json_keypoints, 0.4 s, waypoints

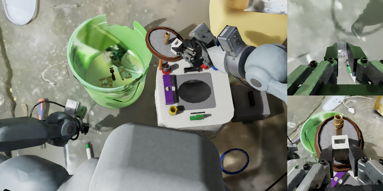R 452 -8 558, 39 66 -65, 86 -51 -1, 22. L 290 298 79, 25 -3 -97, -10 -100 1, 14. Camera -5 9 1450, 32 5 -95, 16 -99 0
{"right": {"points": [405.4, -87.1, 635.5, 433.9, 2.6, 558.1, 470.0, -19.0, 557.9]}, "left": {"points": [260.6, 301.5, 195.4, 288.8, 280.8, 79.3, 292.1, 314.7, 79.1]}}

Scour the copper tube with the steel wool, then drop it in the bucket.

{"right": {"points": [405.3, -87.2, 635.4, 443.2, -3.1, 558.0, 460.4, -13.3, 557.9]}, "left": {"points": [252.8, 231.2, 296.4, 318.2, 199.9, 200.2, 322.6, 219.4, 199.0]}}
